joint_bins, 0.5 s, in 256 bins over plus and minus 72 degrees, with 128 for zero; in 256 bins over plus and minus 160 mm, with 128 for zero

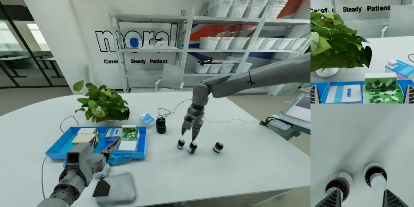R joints 70 -50 -138 -117 12 -8 60, 444 -197 138, 0 0 -100, 68 73 0, 60. L joints 127 -3 -9 -164 -4 16 -6, 354 265 231, 95 1 -33, 0 -100 -3, 119. Base. Camera 49 24 657, 83 -1 -55, 0 -100 1

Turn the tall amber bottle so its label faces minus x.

132 115 125 116 144 85 124 128 128 128 128 128 128 128 128 253 128 128 128
